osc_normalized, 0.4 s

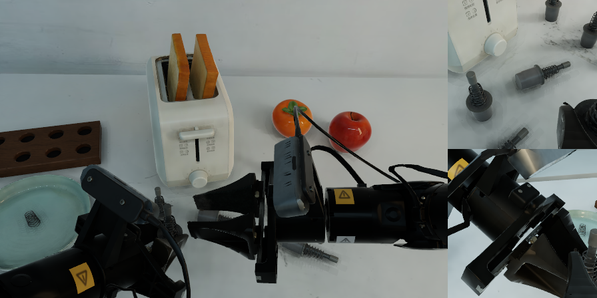R 271 42 175, 12 98 -17, 99 -13 0, 30. L 279 84 122, 68 -52 -52, -61 -79 0, 26. Camera 19 29 507, 73 -2 -68, -1 -100 2

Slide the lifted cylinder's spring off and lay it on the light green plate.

[0.000, 0.035, -0.001, -0.001, 0.000, 0.019, 0.40, -0.014, 0.037, 0.042, -0.002, -0.004, 0.016, 1.00]
